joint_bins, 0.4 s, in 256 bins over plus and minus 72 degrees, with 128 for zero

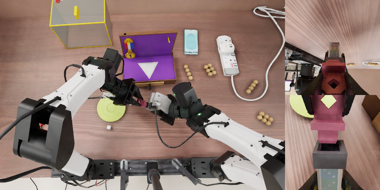R joints 33 81 30 -1 -26 -29, 227 -15 74, 23 66 -72, 94 -34 -2, 22. L joints -19 103 66 -57 45 -88, 248 46 116, -26 -66 -71, 94 -33 -4, 24. Camera 63 33 785, 30 0 -95, -1 -100 -1

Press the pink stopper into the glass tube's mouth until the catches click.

128 128 128 128 128 128 30 128 128 128 128 128 129 36
